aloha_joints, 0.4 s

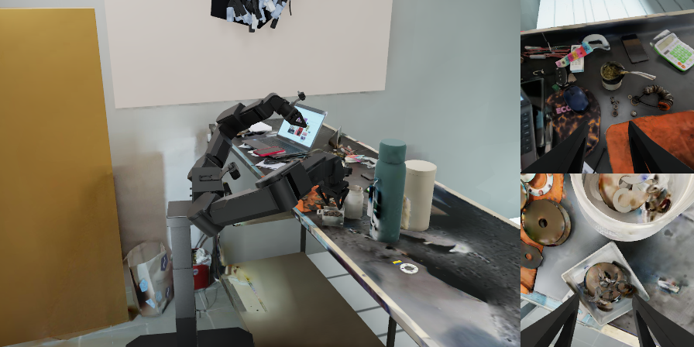R joints -133 47 114 -100 -120 -12 79, 542 -208 69, 17 17 -97, 60 -80 -3, 54. L joints 137 -59 -95 108 93 48 -81, 544 318 224, 77 0 -64, 0 -100 0, 40. Torso joints 120. Base. Camera 80 -1732 756, 12 93 -34, 99 -13 0
[2.391, -1.036, -1.650, 1.879, 1.624, 0.839, -1.408, 0.40, -2.314, 0.816, 1.995, -1.753, -2.094, -0.203, 1.385, 0.54, 0.120, 0.000, 0.000, 0.000]

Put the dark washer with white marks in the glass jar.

[2.391, -1.036, -1.650, 1.879, 1.624, 0.839, -1.408, 0.39, -2.335, 0.656, 1.973, -1.777, -2.201, -0.433, 1.378, 0.54, 0.120, 0.000, 0.000, 0.000]
